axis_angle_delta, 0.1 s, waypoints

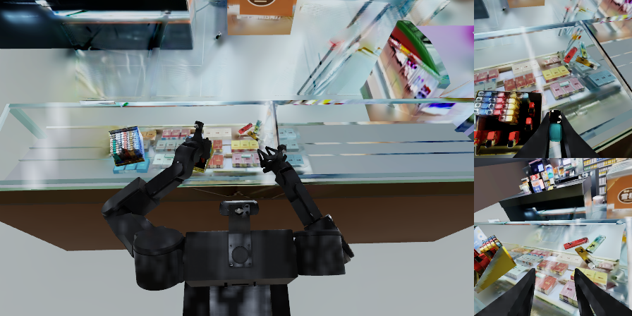R 488 -121 127, 86 50 -13, 45 -85 -27, 41. L 492 110 187, 69 -36 -63, -36 -92 14, 9. Camera -146 20 1181, 49 -2 -87, -3 -100 1

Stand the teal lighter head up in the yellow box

right position: -0.9 -0.5 0.6; rotation: -0.66 -0.07 -0.74 0.8; gripper: 4.2
left position: -1.6 1.6 -1.1; rotation: -0.06 0.97 -0.22 3.0; gripper: 0.0
